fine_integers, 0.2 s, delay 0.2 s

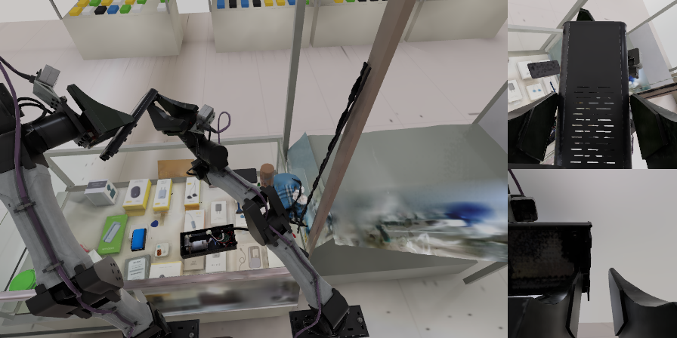R 449 187 467, 11 40 91, 87 -47 10, 30. L 352 239 478, 74 -64 -18, -39 -64 66, 84. Camera -118 -30 861, 63 -3 -77, -8 -100 -2
44923,18701,46713,-3750,-3643,-20506,2963,35248,23884,47822,19244,244,11984,8393

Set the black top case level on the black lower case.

44606,18823,46551,-3878,-3942,-20189,2962,35439,24268,48198,19239,160,12024,4317
